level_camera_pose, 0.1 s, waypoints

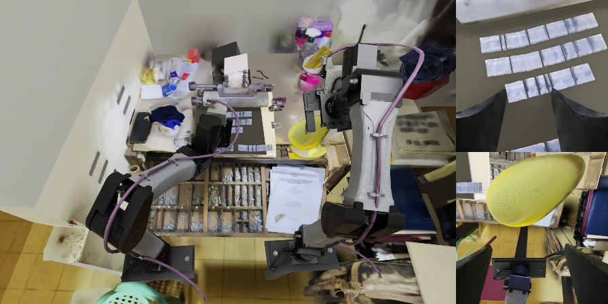R 254 550 405, -3 88 47, 100 -1 7, 87. L -41 713 515, 20 41 89, 97 2 -23, 54. Camera 745, -1 86 51, 100 1 0
R564638351497588547600499507087 L490678379520541589597502477054

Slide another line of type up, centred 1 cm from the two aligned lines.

R564637351497588547600499507087 L494686376526548584595503469055
